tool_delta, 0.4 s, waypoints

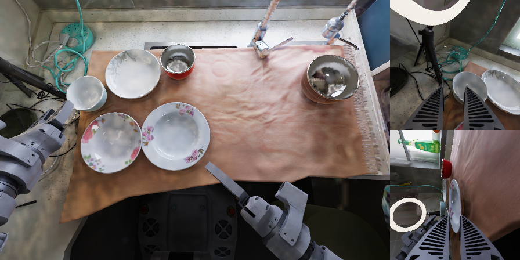R 34 456 6, -71 26 65, 20 96 -18, 22. L -372 417 162, -22 61 76, 90 -17 40, 47. Camera 516, -2 97 24, 100 2 0

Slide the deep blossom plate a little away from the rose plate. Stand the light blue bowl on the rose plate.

R502519551500500500499 L494498572500500500499
